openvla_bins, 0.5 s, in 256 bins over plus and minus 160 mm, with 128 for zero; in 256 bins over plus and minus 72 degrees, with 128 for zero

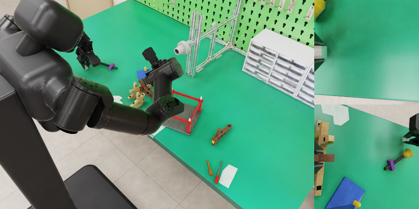R -63 -122 1425, -51 13 85, 70 -51 50, 14. L -427 -230 1651, -17 53 83, -77 46 -45, 19. Camera 1057, 1 -69 -72

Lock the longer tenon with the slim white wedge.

128 128 128 128 128 128 0 128 117 117 128 128 128 0
